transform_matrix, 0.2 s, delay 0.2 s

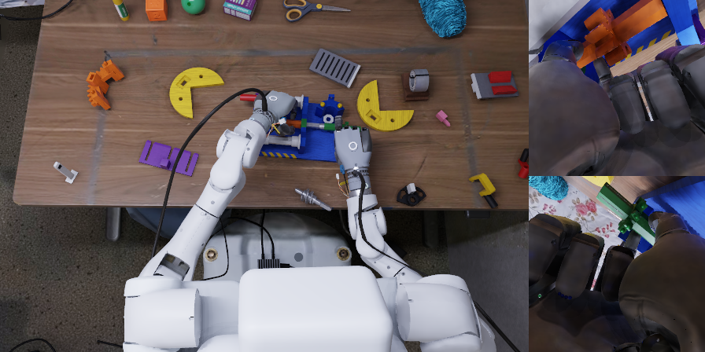R 494 -161 45, 68 -9 -73, -71 16 -68, 16, tips -54 -156 227, -53 -180 227, -25 -142 130, -7 -150 124, 12 -154 121. L 509 -35 53, 0 -20 -98, 100 -6 1, 17, tips -51 152 224, -52 178 225, -20 146 129, -1 148 123, 18 153 118. Camera -14 54 1279, 29 -1 -96, -2 -100 0
right matrix: -0.180 -0.713 0.677 0.494 -0.983 0.159 -0.094 -0.161 -0.041 -0.683 -0.730 0.045; gripper: 0.016; thumb: -0.054 -0.156 0.227; index: -0.053 -0.180 0.227; middle: -0.025 -0.142 0.130; ring: -0.007 -0.150 0.124; little: 0.012 -0.154 0.121
left matrix: 0.065 0.998 -0.005 0.509 0.978 -0.064 -0.199 -0.035 -0.199 0.008 -0.980 0.053; gripper: 0.017; thumb: -0.051 0.152 0.224; index: -0.052 0.178 0.225; middle: -0.020 0.146 0.129; ring: -0.001 0.148 0.123; little: 0.018 0.153 0.118

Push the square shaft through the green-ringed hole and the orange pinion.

right matrix: -0.188 -0.718 0.670 0.492 -0.982 0.153 -0.112 -0.156 -0.022 -0.679 -0.734 0.046; gripper: 0.000; thumb: -0.054 -0.155 0.227; index: -0.053 -0.179 0.227
left matrix: 0.063 0.998 -0.013 0.508 0.976 -0.064 -0.208 -0.036 -0.208 0.000 -0.978 0.048; gripper: 0.000; thumb: -0.051 0.152 0.225; index: -0.052 0.177 0.225
